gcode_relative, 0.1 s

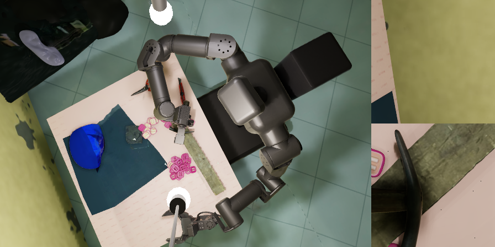R 276 -92 88, 1 0 -100, 80 -60 1, 66. L 591 328 201, 93 -27 -24, -28 -96 0, 108. Camera 340 80 1512, -6 -11 -99, -90 44 0

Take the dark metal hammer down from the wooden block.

T1 G91 G1 X0.6 Y-0.4 Z-3.7 A-0.2 B0.2 C-0.6 S56.2
